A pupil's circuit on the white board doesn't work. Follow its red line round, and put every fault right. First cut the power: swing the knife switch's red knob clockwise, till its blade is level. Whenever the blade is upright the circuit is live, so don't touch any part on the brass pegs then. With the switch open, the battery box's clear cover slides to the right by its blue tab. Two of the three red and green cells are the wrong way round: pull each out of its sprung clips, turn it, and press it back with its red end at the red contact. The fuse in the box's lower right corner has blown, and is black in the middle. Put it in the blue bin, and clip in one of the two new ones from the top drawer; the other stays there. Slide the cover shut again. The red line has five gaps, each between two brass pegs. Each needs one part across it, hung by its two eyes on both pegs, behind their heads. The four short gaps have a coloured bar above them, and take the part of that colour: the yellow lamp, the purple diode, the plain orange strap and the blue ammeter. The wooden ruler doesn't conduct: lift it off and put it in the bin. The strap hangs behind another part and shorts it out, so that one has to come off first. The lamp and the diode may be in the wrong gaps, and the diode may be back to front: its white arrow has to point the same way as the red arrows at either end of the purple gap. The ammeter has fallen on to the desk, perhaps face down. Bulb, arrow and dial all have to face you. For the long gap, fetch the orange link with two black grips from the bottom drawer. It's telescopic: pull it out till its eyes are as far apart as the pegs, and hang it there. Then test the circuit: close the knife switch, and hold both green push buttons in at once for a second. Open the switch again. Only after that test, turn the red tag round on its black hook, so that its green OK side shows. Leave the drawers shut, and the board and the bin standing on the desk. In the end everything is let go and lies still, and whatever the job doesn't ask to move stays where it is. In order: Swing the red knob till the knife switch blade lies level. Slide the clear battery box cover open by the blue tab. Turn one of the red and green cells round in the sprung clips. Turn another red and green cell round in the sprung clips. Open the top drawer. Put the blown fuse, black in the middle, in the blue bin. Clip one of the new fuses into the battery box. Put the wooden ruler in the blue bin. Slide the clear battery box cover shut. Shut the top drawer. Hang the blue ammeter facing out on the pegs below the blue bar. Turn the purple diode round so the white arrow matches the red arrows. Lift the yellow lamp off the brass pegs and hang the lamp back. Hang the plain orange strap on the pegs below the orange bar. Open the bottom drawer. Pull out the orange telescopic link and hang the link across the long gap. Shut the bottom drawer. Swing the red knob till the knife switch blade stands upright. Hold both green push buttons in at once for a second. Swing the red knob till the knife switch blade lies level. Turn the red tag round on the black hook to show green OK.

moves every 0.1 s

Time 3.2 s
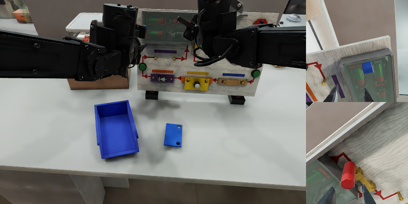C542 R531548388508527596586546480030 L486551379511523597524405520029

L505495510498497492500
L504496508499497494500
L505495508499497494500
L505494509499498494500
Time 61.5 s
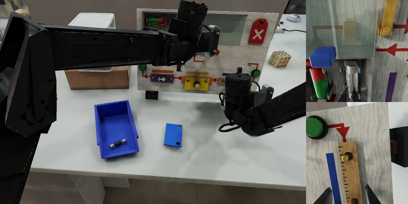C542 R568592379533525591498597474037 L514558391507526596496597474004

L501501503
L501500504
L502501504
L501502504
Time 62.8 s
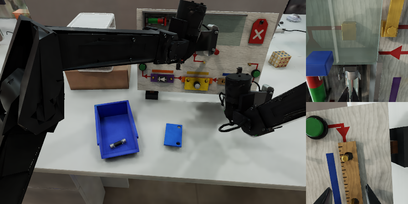C542 R568592380533525591498597474037 L514559394506526596496597474009

R500503509 L504487473500501500522
R500503508 L503486474500500500513
R501503508 L500486485500494477500
R501503510 L495494496498487455500
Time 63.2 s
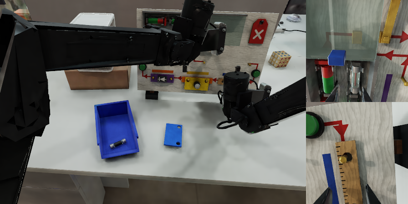C542 R568592383533525591498597475037 L517556386509526596510596473026

R500503509 L493498500496483442500
R500503506 L495496499497483439500
R500502503 L496495498497483438500
R500502501 L497495498497483438500
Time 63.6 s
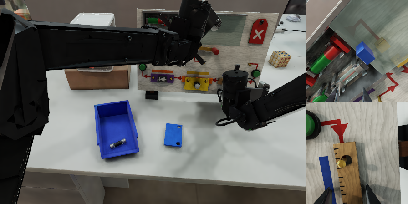C542 R569593385533525591498597475037 L518557387509528596576561476026

R500502500499500500473 L497494498497483437500
R500502499499500500473 L496494498497483437500
R500502499499500500485 L504491496498489459500
R500501500500500500490 L511488496500494481500
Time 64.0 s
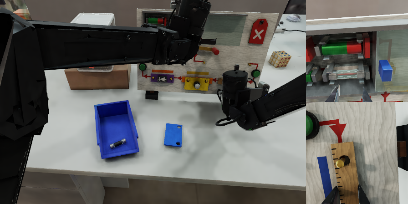C542 R569593385533525591498597474021 L520554387510527596599504489026

R500501500500500500490 L515488495501497495500
R500500500500500500490 L508497495
L504500497
L503497498
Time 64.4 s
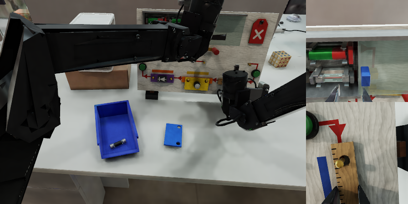C542 R569593385533525591498597474021 L525552386510526596599501489026

L504496497
L505497496
L504497497
L504497497
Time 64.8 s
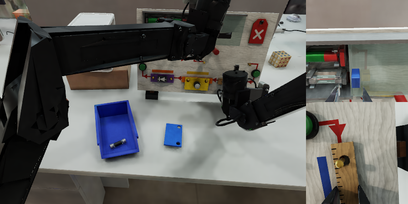C542 R569593385533525591498597474021 L527551385510526596599501489026

L503497497
L501499498
L498500498
L497500499
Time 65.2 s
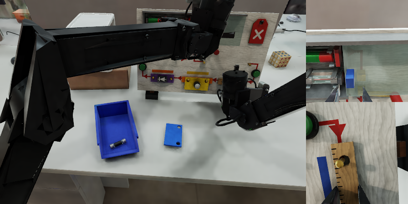C542 R569593385533525591498597474021 L529551385510527596599501489026

L497499498
L496499498
L498499499
L499499499
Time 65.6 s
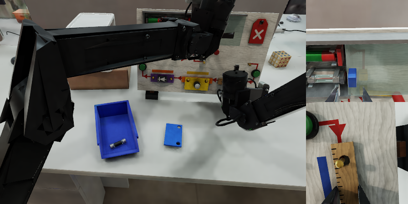C542 R569593385533525591498597474021 L528551385508527596600502491026

L499499499
hold
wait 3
R499498499 L500501511
R498496499 L501502521
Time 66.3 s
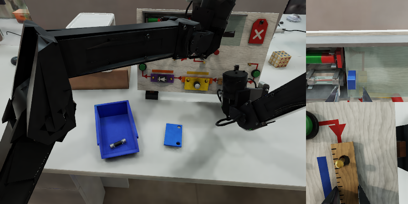C542 R569593385533525591498597474021 L529549386508526596600501491026

R499495496 L502504517
R499494492 L500509509
R499494490 L501505503499501501480
R500494489 L504502500499502500480
